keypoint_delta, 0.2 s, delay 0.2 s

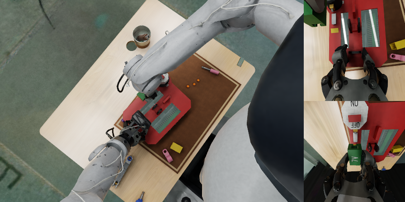R -21 971 210, 2 100 3, 71 0 -70, 37. L -35 1030 91, 47 66 58, 71 11 -70, 39. Camera 1109, 0 98 17, 100 0 0

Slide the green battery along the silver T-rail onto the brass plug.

R487527486527500474475500525 L500500500472496527527504473
